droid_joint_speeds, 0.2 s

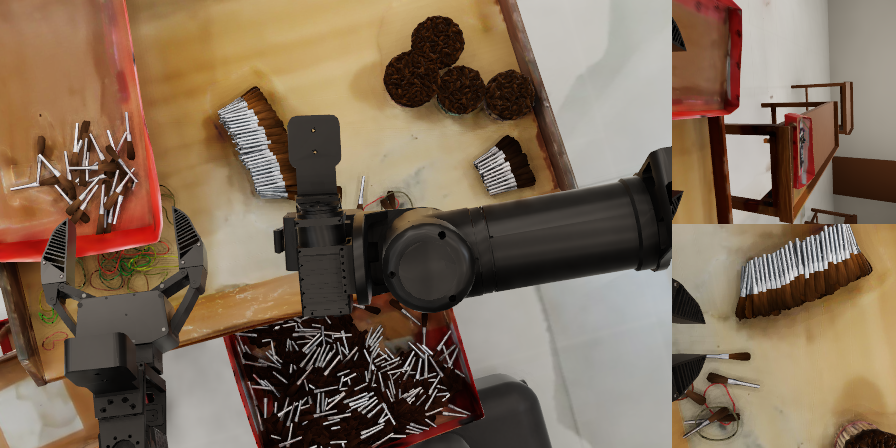R joints -81 -15 94 -99 -157 -5 -84, 416 53 62, 17 -4 -98, -18 -98 1, 24. L joints 1 9 9 -157 15 77 -4, 476 233 225, 95 -13 -28, -14 -99 -2, 94. Camera 371 64 1062, 4 -2 -100, -26 -97 1

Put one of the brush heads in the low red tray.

[0.04, -0.10, 0.07, 0.14, 0.03, 0.11, 0.16, 0.81, 0.00, 0.00, 0.00, 0.00, 0.00, 0.00, 0.00, 0.00]
